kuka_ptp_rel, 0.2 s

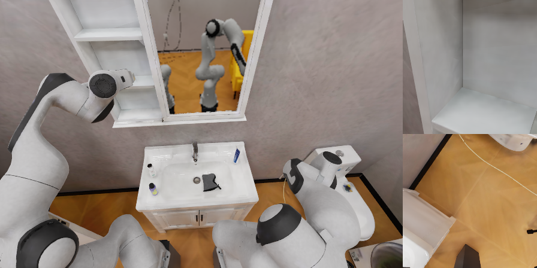R joints -10 -24 -50 -147 -23 129 58, 214 -579 262, 0 0 -100, -82 -57 0, 78. L joints -52 -34 41 -110 68 132 -8, 557 317 710, 82 36 -44, 41 -91 1, 64. Camera -122 -40 1116, 65 -4 -76, -7 -100 0

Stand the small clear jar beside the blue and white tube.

R: GRIP(77.6)
L: PTP_REL {A1 -1.48, A2 -0.38, A3 1.39, A4 0.16, A5 -1.79, A6 1.62, A7 3.22}
L: GRIP(63.6)
